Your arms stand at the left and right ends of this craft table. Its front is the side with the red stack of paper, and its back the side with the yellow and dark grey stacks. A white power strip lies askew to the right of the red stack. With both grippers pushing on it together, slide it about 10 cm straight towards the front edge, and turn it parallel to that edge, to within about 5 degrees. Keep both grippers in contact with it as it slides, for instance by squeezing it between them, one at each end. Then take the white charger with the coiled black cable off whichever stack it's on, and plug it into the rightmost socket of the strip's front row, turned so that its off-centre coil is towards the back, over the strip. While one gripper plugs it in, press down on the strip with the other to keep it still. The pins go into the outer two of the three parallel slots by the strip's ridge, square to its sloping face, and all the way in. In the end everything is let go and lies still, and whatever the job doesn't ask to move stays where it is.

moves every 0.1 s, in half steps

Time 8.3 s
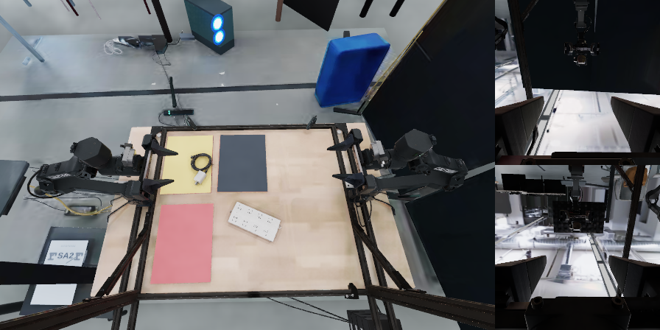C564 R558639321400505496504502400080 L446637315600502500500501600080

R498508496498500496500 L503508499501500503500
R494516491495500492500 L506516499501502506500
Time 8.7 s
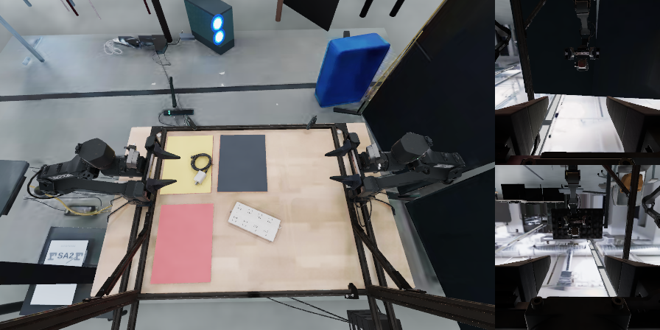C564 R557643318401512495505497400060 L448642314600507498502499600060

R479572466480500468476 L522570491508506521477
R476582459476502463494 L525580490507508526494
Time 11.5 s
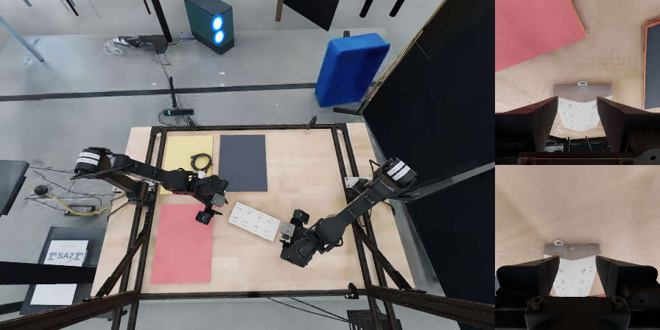C564 R534720280456589516462498407046 L474720304553582478539500592045

R498510506 L506508502
R495520508 L511518502
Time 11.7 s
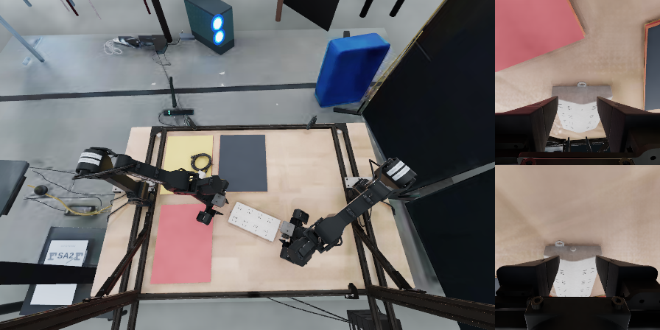C564 R533721280456588516462498408046 L475720304553582478538500592045

R494528510 L515524502498502499500
R494534513501502498500 L517528503
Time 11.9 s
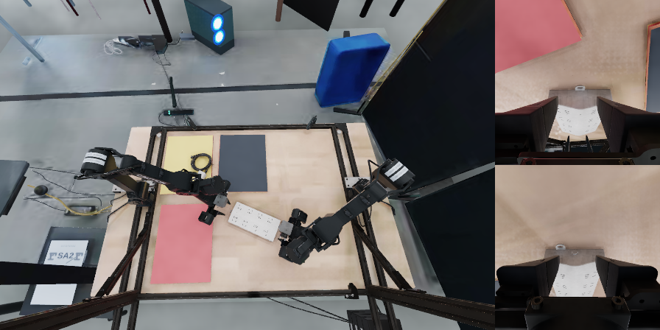C564 R533724282456588517462498408046 L477723304553582477539501592045

R493532512 L518528502
R489522510 L516520501
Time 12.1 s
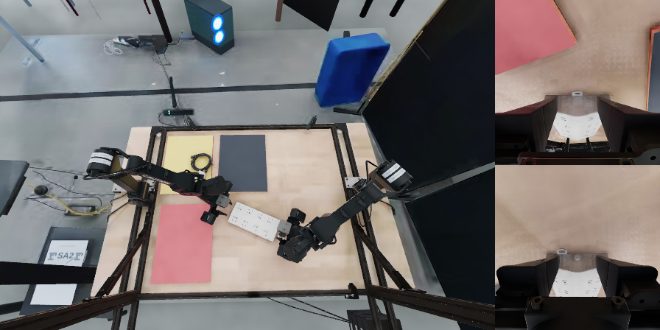C564 R532727283457589517461499408046 L478726304553582477539501592045

R489514510 L517512496
R487504509 L518500495
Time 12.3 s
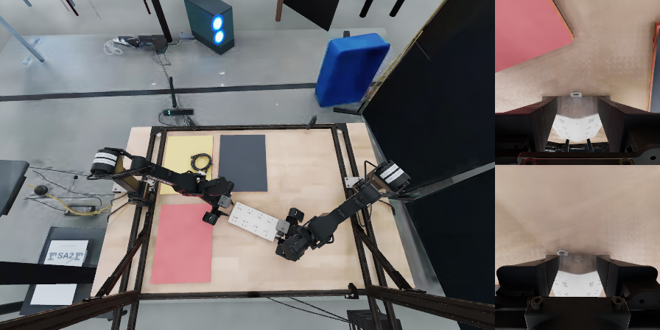C564 R531728284457589517461499408046 L480727304553581477540501592045

R487500506 L515494495499502497500
R488498504499502502500 L511494497
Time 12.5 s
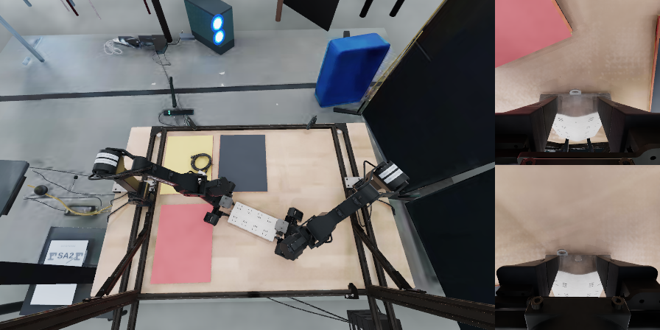C564 R530728284458589517461499408046 L481727304553582477539501592045

R492496502 L508494498500500496500
R493496503 L507494497
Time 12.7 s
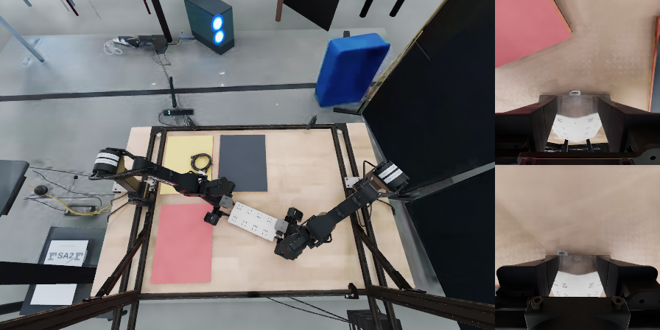C564 R530728284458589516461499408046 L481727304553582477539500592045

R494496501 L505496496
R493498503 L504494498
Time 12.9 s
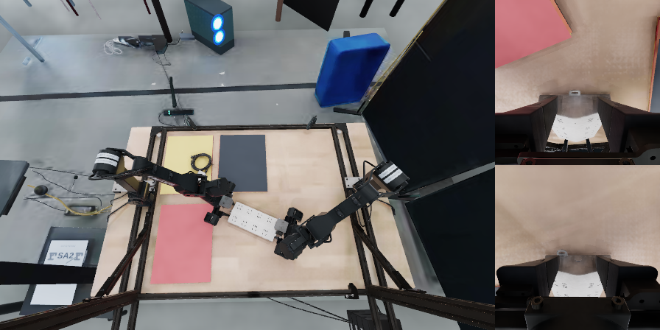C564 R530728284458589516461499408046 L481727304553582477539500592045

R495498504 L504494498
R495496504 L506494499
R494498501 L507494497
R494498501 L507494497
R495498504 L505494496
R493496503 L505494496
R496498502 L507492497
R494496501 L506494499
R495498504 L506494499
R496498500501498503500 L505494492
R499498497 L504494486499496497500
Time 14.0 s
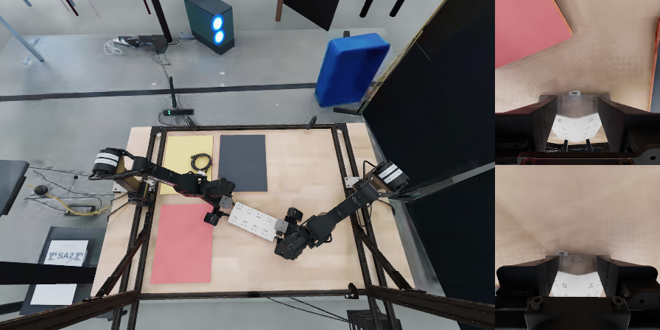C564 R530728283458589516462498408046 L481727304553582478539500592045

R501498491501492503500 L501494468497490498500
R501496487501486503500 L500494455497486498500
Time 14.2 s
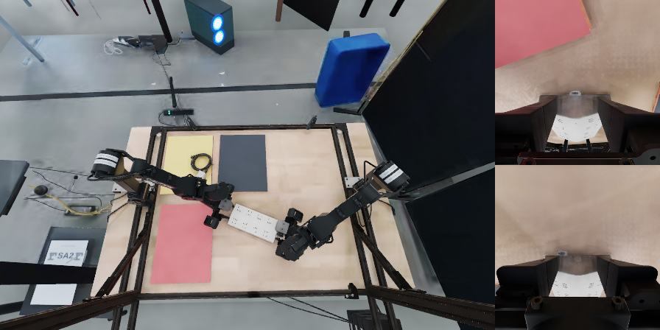C564 R531728282457589515465499406046 L481727300554582480535500594045

R501496484502482501500 L500494443497482498500
R501496479502480501500 L501492439497480498500
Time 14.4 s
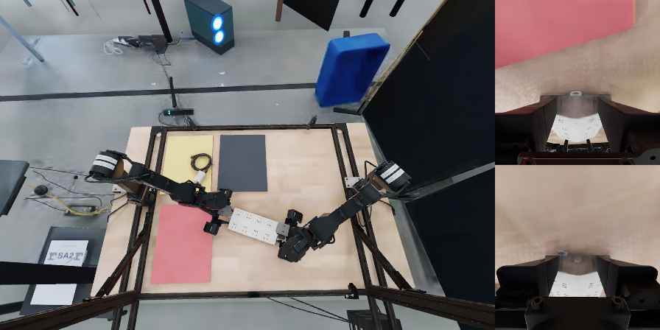C564 R531728280456589512472499404046 L480727295555582483529500596045

R502496478499480502500 L499494438497480498500
R501496479499480502500 L503492436497478498500
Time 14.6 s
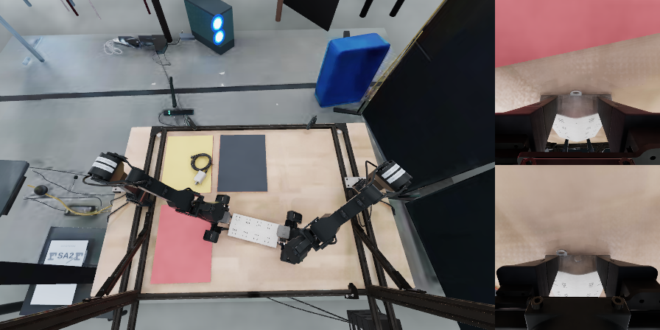C564 R532728278455589509479499402046 L480727289556582487522501598045

R499496478501480503500 L503492436498478496500
R498496477501480503500 L503494436499478497500
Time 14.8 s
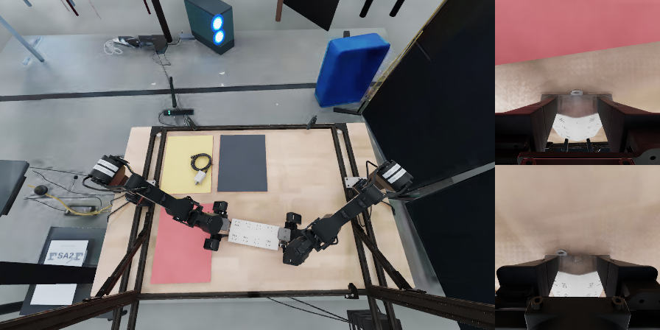C564 R532728276455589506486499401046 L479727283558581491514501599045

R498496477501480503500 L502496437498478499500
R498496477501478503500 L504494437496478500500
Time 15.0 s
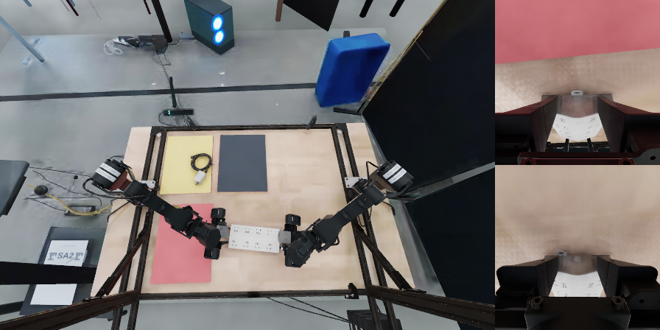C564 R532728274454589502493499400046 L479727276558581496507500600045

R497494479500480504500 L505492444497480498500
R496494481499484502500 L506494449497482498500
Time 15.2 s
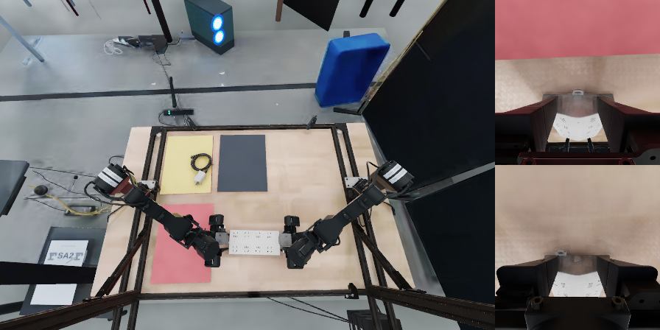C564 R532728272454589499500499400046 L479727271558581499500501600045

R496494488499490502500 L507496467498488499500
R494494491499494502500 L507494478498492499500
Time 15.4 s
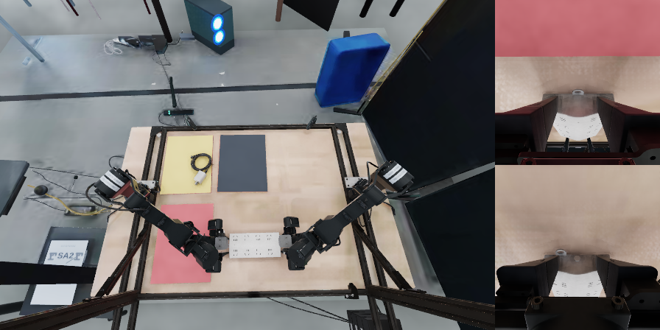C564 R532728271454589497503499400046 L479727268558581501497501600045

R495498497 L504496493
R493494496 L502496497
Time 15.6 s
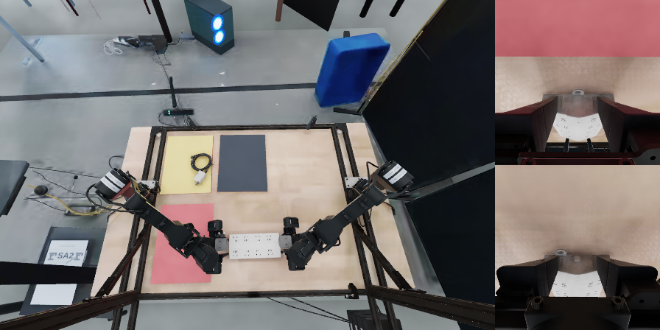C564 R532728270454589497504499400046 L479727267558581501496501600045

R494496498 L504496500
R494494498 L504496500
R496498500 L504496500
R494494498 L504496500
R496496500 L506496499
R496496500 L504496500
R498496499 L500496500
R500498500 L497498501
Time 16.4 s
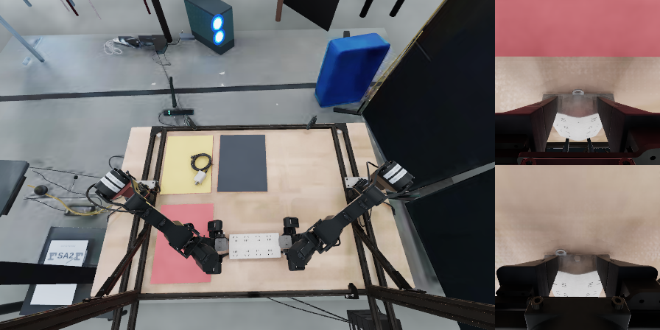C564 R532728270454589497504499400046 L479727267558581502496501600045

R506490502500498500500 L492490502
R512482503 L485482505502500501500
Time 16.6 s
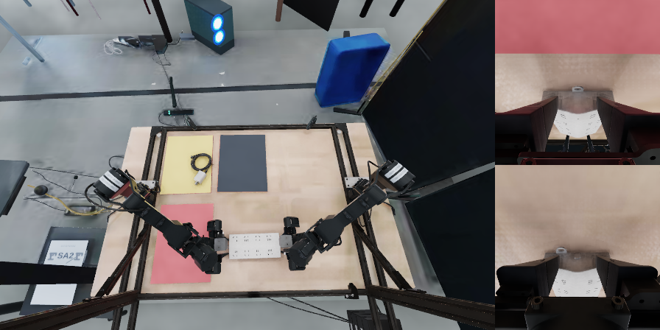C564 R533726271453588497504499400046 L479725267559580502496501600045

R513470506498500503500 L476466516502496508500
R513462506496500507500 L470452526501492513500
